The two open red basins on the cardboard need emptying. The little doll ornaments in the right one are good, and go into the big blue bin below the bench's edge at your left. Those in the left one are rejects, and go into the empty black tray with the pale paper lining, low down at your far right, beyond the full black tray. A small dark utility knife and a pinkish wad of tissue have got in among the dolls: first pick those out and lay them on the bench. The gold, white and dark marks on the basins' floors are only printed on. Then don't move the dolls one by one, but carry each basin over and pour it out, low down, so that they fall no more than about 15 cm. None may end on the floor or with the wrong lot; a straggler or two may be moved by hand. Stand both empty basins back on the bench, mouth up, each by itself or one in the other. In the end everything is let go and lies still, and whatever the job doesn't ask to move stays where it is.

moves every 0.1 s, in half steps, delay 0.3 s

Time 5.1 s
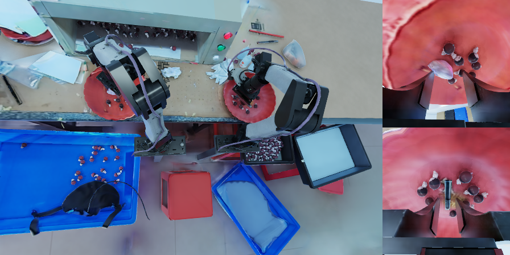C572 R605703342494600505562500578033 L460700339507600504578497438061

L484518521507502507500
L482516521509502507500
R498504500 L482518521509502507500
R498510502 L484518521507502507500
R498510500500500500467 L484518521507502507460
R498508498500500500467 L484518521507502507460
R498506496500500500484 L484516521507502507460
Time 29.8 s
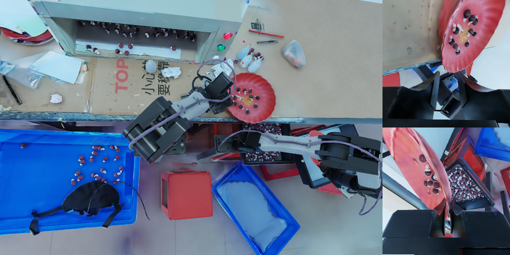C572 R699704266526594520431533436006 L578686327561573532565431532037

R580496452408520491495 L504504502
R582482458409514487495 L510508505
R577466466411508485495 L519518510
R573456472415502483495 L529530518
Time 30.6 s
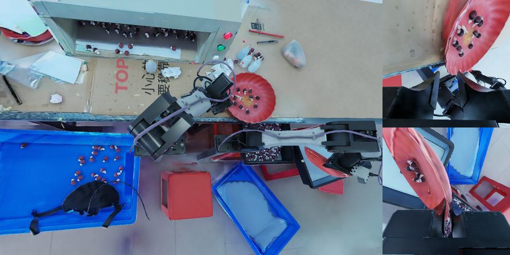C572 R714711267521588458426486434006 L579691327559575530567434534037

R556434505425482490495 L546498532509498487500
R555432509426482492495 L536494525507498489500
R551430514426482494495 L529494518505498490500
R547428520424482494495 L523494514505498492500
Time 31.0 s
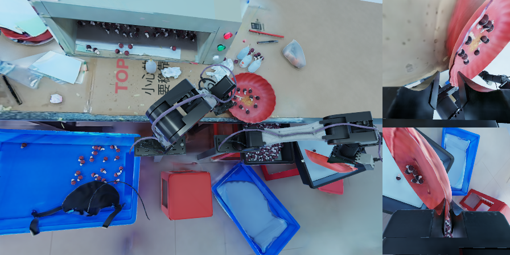C572 R720708272526576441434470432006 L583698330558576529568435534037

R539430519428484496495 L519494512502498494500
R533432519432488497495 L517496509502498494500
R527434508442494493495 L517498509
R522436500449498490495 L513498507
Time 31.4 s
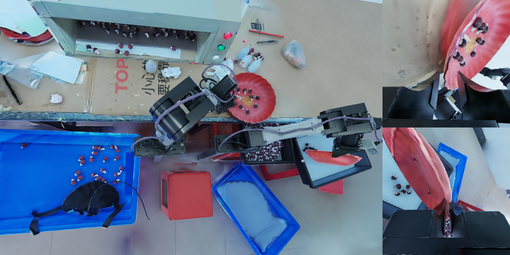C572 R725705278534562430446451431006 L585697331560574530567433533037

R517440489459504487495 L509498507
R515446485465506485495 L506496504
R513452485469508483495
R513454487473508484495
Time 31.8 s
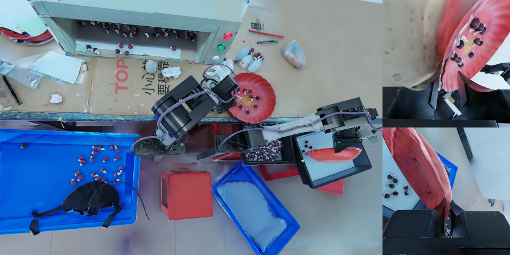C572 R727703283539552424456439435006 L587697332561573531565432533037

R513456489473508482495 L498502498
R513456489475508482495 L498504498
R511458491477508484495 L498504498
R505464490479508486495 L498502498
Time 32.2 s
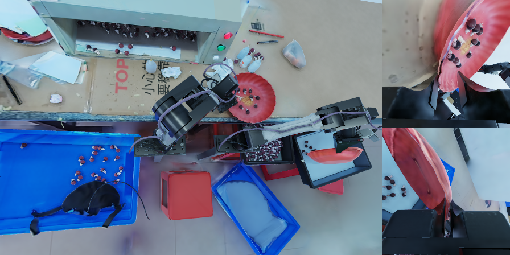C572 R727702282539550423456436437006 L588697333561572532564431532037

R501470488483510491495
R499476486485508493495
R495484486488508495495
R493490489492506499495
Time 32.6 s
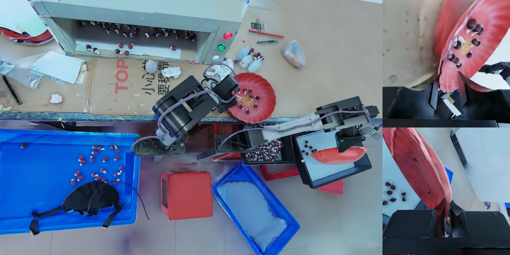C572 R729699283541544420453435440006 L588697332561572532565431532037

R493496491
R494500496
R496502498
R496504498
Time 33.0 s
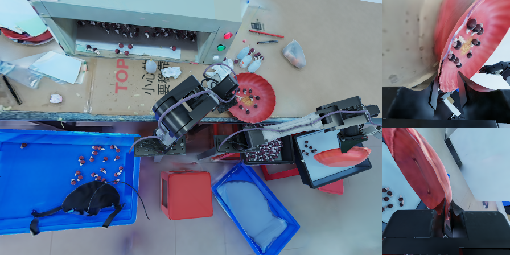C572 R730697281540538417449434445006 L588697333561572532565431532037

R496504498
R498504498
hold
hold
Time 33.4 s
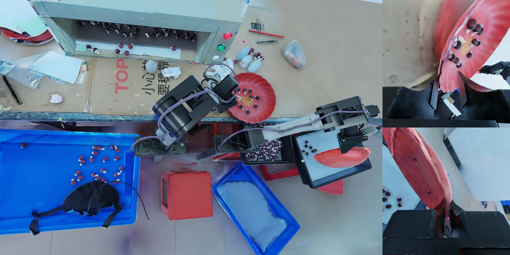C572 R729696281540537416449433446006 L588697333561572532565431532037

hold
L498502500500502502463
L498502498500502502463
L498502498500500500481
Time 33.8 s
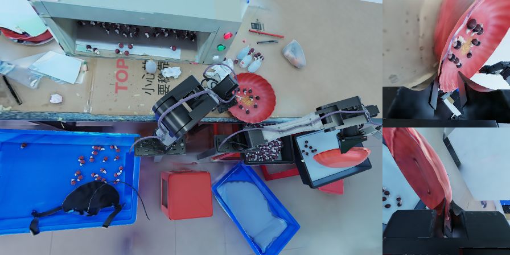C572 R729697281539538416450432446006 L588697333561572532565431532037

L502496502
L506492504
L506492502
L506488504
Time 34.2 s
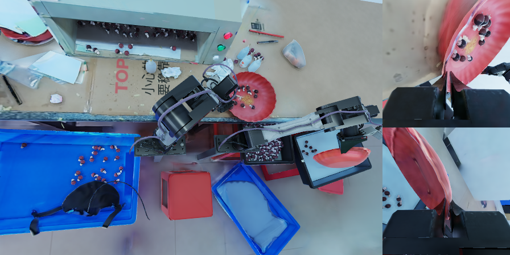C572 R729697281539538416450433446006 L587698332560574531566433533005

L506482504
L506464504
L506448504
L506432504
